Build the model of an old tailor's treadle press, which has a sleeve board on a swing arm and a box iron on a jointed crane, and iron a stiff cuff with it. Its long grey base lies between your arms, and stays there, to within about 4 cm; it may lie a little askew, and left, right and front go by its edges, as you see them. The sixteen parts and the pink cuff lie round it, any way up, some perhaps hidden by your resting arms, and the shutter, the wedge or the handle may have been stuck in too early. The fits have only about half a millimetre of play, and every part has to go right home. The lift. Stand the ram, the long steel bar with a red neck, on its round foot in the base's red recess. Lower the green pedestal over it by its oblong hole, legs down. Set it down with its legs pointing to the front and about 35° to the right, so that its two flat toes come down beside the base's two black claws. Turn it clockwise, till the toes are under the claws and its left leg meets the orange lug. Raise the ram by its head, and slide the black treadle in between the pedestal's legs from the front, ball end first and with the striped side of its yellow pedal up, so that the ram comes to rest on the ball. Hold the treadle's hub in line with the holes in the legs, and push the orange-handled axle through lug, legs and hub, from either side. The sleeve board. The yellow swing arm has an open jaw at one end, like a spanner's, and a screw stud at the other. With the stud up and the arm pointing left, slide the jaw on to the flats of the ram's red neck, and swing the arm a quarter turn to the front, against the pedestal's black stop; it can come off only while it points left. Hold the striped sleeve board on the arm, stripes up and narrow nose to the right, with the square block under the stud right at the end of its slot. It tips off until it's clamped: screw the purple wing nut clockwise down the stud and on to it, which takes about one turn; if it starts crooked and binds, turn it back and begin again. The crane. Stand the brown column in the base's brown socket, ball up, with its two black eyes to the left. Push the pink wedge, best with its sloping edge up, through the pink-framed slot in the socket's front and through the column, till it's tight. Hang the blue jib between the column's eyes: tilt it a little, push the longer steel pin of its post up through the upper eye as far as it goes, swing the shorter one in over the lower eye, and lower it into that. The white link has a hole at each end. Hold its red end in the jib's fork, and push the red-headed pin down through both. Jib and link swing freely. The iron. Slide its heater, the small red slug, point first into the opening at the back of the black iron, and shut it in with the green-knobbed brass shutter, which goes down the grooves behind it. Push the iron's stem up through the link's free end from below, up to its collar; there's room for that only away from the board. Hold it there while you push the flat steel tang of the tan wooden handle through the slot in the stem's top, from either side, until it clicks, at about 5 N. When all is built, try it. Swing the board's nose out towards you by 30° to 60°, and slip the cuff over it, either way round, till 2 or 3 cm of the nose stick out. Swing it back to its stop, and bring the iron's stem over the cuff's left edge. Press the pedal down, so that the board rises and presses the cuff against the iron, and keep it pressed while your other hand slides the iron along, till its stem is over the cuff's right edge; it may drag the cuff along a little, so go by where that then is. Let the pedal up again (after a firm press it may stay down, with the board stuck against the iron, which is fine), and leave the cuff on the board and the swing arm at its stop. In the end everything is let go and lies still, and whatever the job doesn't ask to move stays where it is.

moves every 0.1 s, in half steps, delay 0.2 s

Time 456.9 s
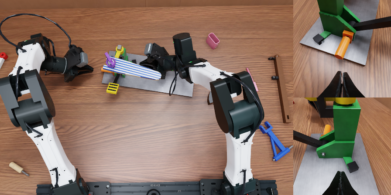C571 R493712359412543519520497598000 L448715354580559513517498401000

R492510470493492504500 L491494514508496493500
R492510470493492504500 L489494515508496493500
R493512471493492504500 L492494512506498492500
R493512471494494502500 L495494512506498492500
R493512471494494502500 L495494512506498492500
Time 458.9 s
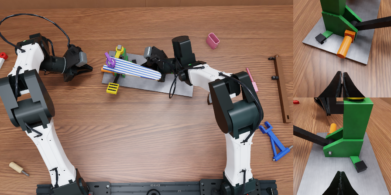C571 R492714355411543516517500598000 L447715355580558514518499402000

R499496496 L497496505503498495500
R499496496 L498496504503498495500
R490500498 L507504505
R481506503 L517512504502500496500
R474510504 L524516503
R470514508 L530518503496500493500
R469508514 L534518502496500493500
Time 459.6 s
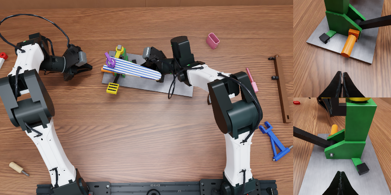C571 R490715354411542514516501599000 L447716356580558517519503402000

R470500521 L534520499495500491500
R477494525506504500500 L527518495493500492500
R481494527506504500500 L524514495493500492500
R483496526506504500500 L524512495493500492500
R483496523506504500500 L524510495495500494500
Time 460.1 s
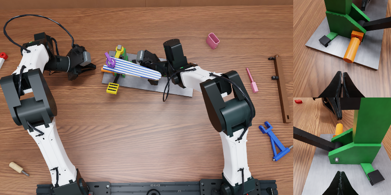C571 R485718353410542512515502599000 L450717358580558517518504402000

R483494523506504500500 L520510493495500494500
R481492524506504500500 L517508493495500494500
R483490526506506500500 L513504494496500493500
R484490524506506500500 L514504495498500494500
R489490523504506499500 L514504495498500494500
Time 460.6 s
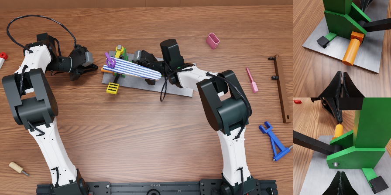C571 R482718354410542512514502599000 L451718358580558517519502402000

R491490524504504499500 L513502494498500494500
R496490522504504499500 L513500494498500494500
R496492520504504499500 L513500497498502494500
R497494518504504499500 L513500497498502494500
R497494518504504499500 L511498498
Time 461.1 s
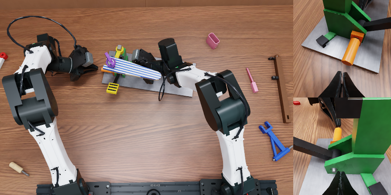C571 R481718354410542512515502599000 L451719358580558517519502402000

R497494518504504499500 L511500498
R497494518504504499500 L513498499
R497494518504504499500 L513498499
R498496515 L513498499
R499498511 L513500499
R500500506 L513498499
L510500499
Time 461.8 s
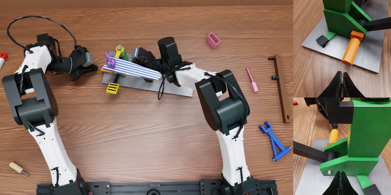C571 R481717356410542514516500599000 L451719358580558517519502402000

L510500499
L509500498
L509500498
L509500498
L507500499
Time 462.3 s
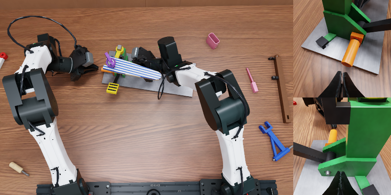C571 R481717357410542515516500599000 L452719358580557517519502402000

L509500498
L507502499
L507502499
L506502500
L506502500
L506502500
L506500500
R498500501 L508500501
R497500500 L511500504
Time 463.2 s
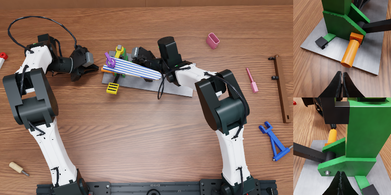C571 R481717357410542515516500599000 L452719357581557516519501402000

L510500502
L507500502
hold
hold
L506500500
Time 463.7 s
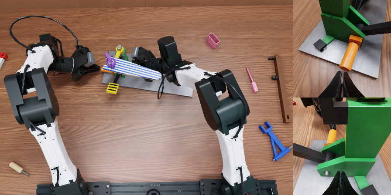C571 R480717357410542515516500599000 L453719357581556515518501402000

L508500501
L510502499
L510502496
L510502494
L512500492
L513496494
